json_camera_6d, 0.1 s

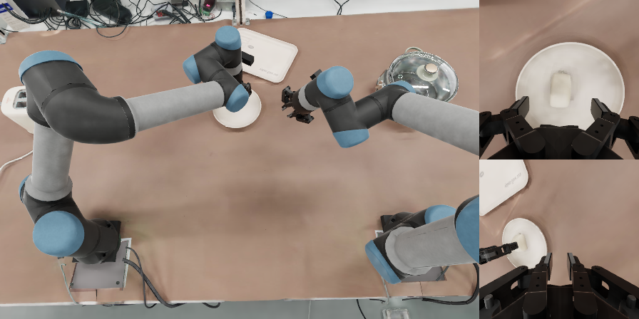R 162 -162 946, -23 7 97, 63 77 9, 22. L -22 -255 1112, 4 37 93, 85 47 -23, 85. Camera 1022, -4 -37 -93
{"right": {"position": [0.162, -0.162, 0.946], "rotation": [0.742, -0.635, 0.216, 0.631, 0.770, 0.094], "gripper": 0.022}, "left": {"position": [-0.022, -0.255, 1.112], "rotation": [0.521, -0.800, 0.297, 0.853, 0.471, -0.227], "gripper": 0.085}}

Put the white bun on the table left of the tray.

{"right": {"position": [0.162, -0.162, 0.946], "rotation": [0.742, -0.634, 0.217, 0.631, 0.770, 0.093], "gripper": 0.022}, "left": {"position": [-0.017, -0.254, 1.115], "rotation": [0.520, -0.802, 0.295, 0.853, 0.470, -0.227], "gripper": 0.085}}
